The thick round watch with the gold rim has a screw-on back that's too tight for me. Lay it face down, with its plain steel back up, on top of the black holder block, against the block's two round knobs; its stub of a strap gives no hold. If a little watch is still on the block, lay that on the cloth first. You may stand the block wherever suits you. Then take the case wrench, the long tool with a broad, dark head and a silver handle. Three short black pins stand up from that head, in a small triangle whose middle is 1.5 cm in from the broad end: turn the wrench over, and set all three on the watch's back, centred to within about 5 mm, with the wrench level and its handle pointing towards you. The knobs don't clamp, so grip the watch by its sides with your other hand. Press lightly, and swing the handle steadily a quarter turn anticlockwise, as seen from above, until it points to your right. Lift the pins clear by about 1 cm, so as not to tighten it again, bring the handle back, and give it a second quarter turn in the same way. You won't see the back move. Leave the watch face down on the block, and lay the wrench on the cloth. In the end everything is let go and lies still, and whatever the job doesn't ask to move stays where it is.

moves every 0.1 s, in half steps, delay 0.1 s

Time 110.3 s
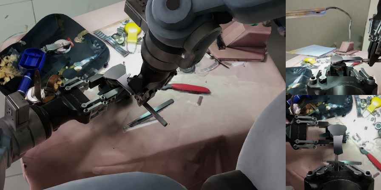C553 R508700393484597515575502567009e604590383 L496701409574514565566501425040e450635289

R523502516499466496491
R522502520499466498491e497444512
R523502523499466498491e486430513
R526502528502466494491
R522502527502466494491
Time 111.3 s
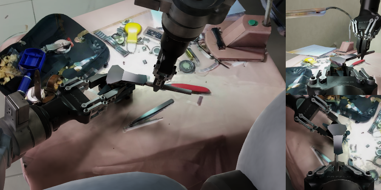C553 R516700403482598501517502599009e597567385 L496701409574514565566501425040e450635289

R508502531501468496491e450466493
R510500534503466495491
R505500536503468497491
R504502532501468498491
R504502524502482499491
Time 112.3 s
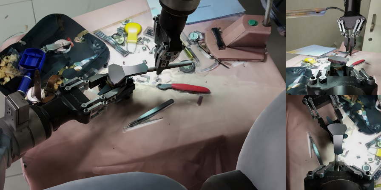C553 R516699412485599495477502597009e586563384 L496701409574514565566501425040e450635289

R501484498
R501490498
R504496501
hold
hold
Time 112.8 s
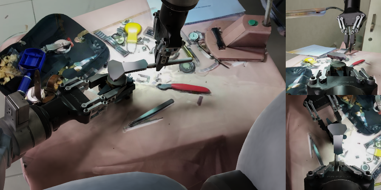C553 R516697412485599495478502597009e589561384 L496701409574514565566501425040e450635289

R526498488
R550498476
R565504466 L500500500500500500514
R569510460501498498491
R562510463 L500498500500500500496
R557514464499498496491 L500498500500500500504
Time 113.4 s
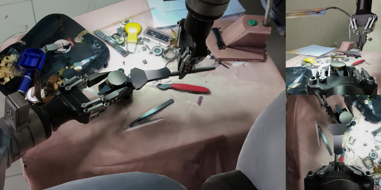C553 R529697407486599496478501598009e598558385 L496701409574514565566501425048e450635289

R557520464499498496491 L502498501498500499506e510510494
R559524466499498496491 L500500500498500499508e510510494
R563528467501498496491 L487492488
R559528466501496496491 L475490477
R541522470 L473492478
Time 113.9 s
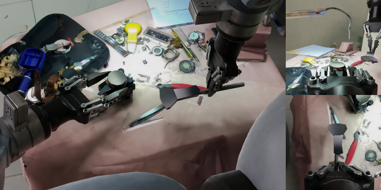C553 R545703399490599497477501597009e606557385 L494700407575515565566500425052e449636286

R522522481 L468482473
R513524489500500500491e489506501 L460470462e479490455
R511520490e485502500 L466480472e489496464
R503518495 L475470479
R498520499 L476454473
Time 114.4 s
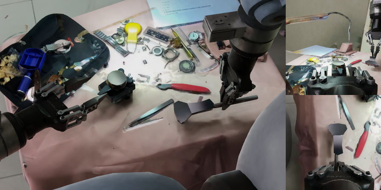C553 R549708396491599496477501597009e607558385 L487695401575515565566500425052e445633278

R501520498 L469458475
R500514500 L482472483
R498508501500498500517 L498486491
R498504501500498500517 L499494496
R498502499500498500515
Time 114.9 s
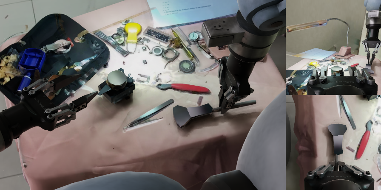C553 R549710396491600496477502597021e606560385 L483689397575514565566500424052e441630273

R501502498500500500505 Le507506498
Le507506498
hold
hold
R502474499
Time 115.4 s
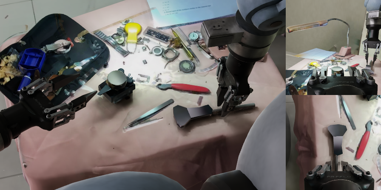C553 R549710397491600496476502597025e606559385 L482689397574514565566500425052e441630273

R504446499
R503456505
R502462501
R505460495
R503456503
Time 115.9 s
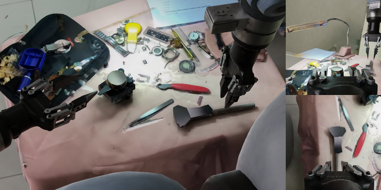C553 R550700396491599496476502597025e608552384 L482689397574515565566500425052e441630273

R502464501e494460490
R502472499e490464491
R502480501
R501484498
R499486498 Le509510498
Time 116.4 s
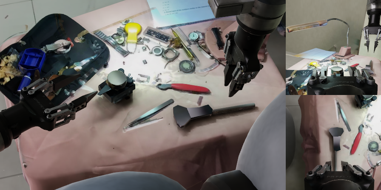C553 R550693397491600496477501597025e608545383 L482689397574515565566500425052e441630272

R501486498 Le509510498
R501488498
R501488498e493482494
R502488501e491480494
R500492500
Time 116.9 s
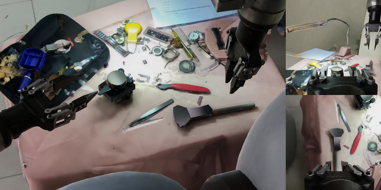C553 R550690397491600496477502597025e608542382 L483689397575514565566500425052e442632272

hold
hold
hold
hold
hold
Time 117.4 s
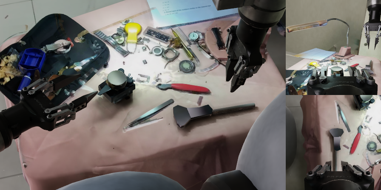C553 R550690397491600496477502597025e608541381 L483689397575514565566500425052e442632272

hold
hold
hold
hold
hold
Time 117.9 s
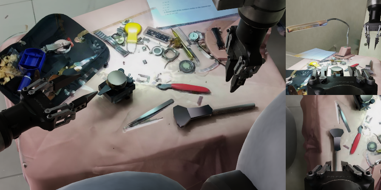C553 R550690397491600496477502597025e608541381 L483689397575514565566500425052e442632272

hold
hold
hold
hold
hold
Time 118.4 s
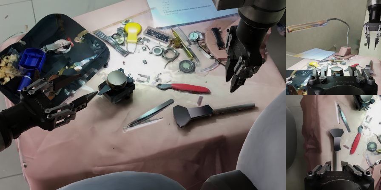C553 R550690397491600496477502597025e608541381 L483689397575514565566500425052e442632272

done
